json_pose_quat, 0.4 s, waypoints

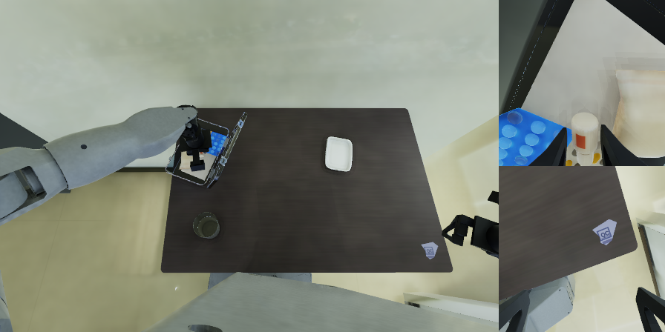R 279 -448 205, 9 -2 -100, -25 -97 0, 89. L 501 289 26, 0 0 -100, -29 96 0, 28. Base. Head 8 69. Camera 153 67 826, 37 5 -93, 13 -99 0
{"right": {"position": [0.279, -0.448, 0.205], "rotation": [0.006, 0.991, -0.128, 0.044], "gripper": 0.089}, "left": {"position": [0.501, 0.289, 0.026], "rotation": [0.002, -0.148, 0.989, -0.002], "gripper": 0.028}, "base": [0.000, 0.000, 0.000], "head": [0.136, 1.197]}

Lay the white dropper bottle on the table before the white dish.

{"right": {"rotation": [0.006, 0.991, -0.127, 0.045]}, "left": {"position": [0.502, 0.288, 0.021], "rotation": [0.003, -0.149, 0.989, -0.004], "gripper": 0.023}}
